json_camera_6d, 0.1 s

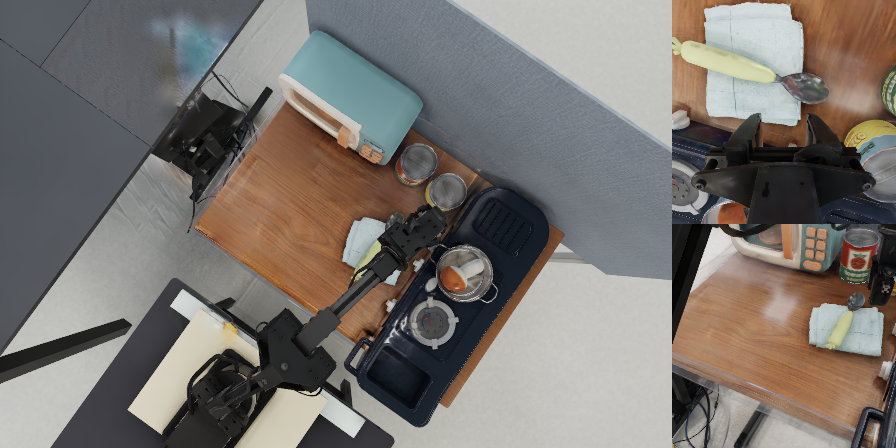R 132 23 857, -2 15 99, 31 -94 15, 43. Camera 920, 0 -6 -100
{"arm": {"position": [0.132, 0.023, 0.857], "rotation": [-0.949, -0.314, 0.025, 0.314, -0.938, 0.147], "gripper": 0.043}}

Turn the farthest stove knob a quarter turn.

{"arm": {"position": [0.148, 0.018, 0.857], "rotation": [-0.852, -0.521, 0.056, 0.523, -0.840, 0.143], "gripper": 0.044}}
